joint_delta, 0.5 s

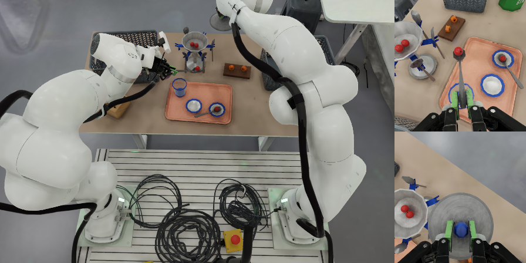R joints 46 30 -32 -76 26 126 -21, 733 -86 251, 36 24 -90, 55 -83 0, 20. L joints 15 -17 -36 -140 -71 139 97, 483 125 180, 28 -64 -71, -92 -39 0, 12. Camera -226 25 1047, 45 0 -89, 1 -100 1

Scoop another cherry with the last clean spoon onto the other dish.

R500500500500500500500480 L434427509364397508600488
